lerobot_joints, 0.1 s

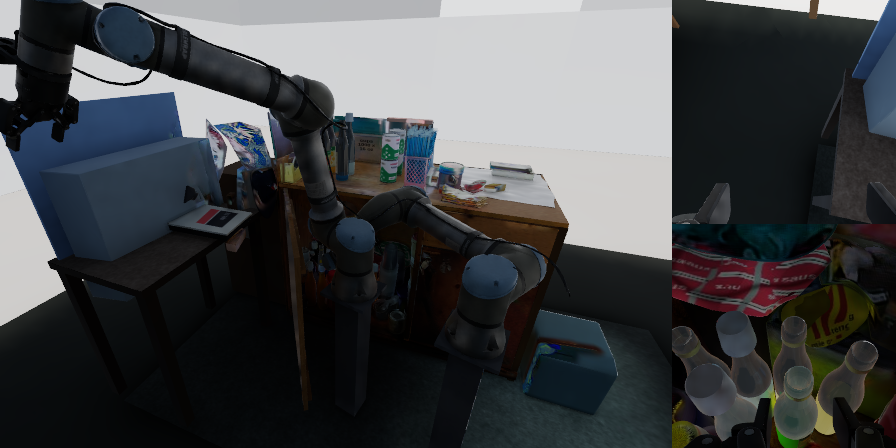R joints -21 -173 -59 1 70 24, 528 567 298, 55 43 -72, 61 -79 0, 45. L joints 68 -105 -55 -86 72 40, -538 649 1045, -23 46 -86, 92 40 -3, 88. Camera -753 -248 1201, 74 50 -45, 56 -83 0
{"right_j1.pos": -20.7, "right_j2.pos": -173.3, "right_j3.pos": -59.4, "right_j4.pos": 1.1, "right_j5.pos": 70.0, "right_j6.pos": 23.8, "right_grip.pos": 51, "left_j1.pos": 68.0, "left_j2.pos": -105.0, "left_j3.pos": -55.0, "left_j4.pos": -86.2, "left_j5.pos": 71.7, "left_j6.pos": 40.1, "left_grip.pos": 100}

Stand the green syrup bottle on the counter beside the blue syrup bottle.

{"right_j1.pos": -21.0, "right_j2.pos": -175.7, "right_j3.pos": -55.4, "right_j4.pos": -0.4, "right_j5.pos": 70.2, "right_j6.pos": 23.5, "right_grip.pos": 52, "left_j1.pos": 68.0, "left_j2.pos": -105.0, "left_j3.pos": -55.0, "left_j4.pos": -86.2, "left_j5.pos": 71.7, "left_j6.pos": 40.1, "left_grip.pos": 100}
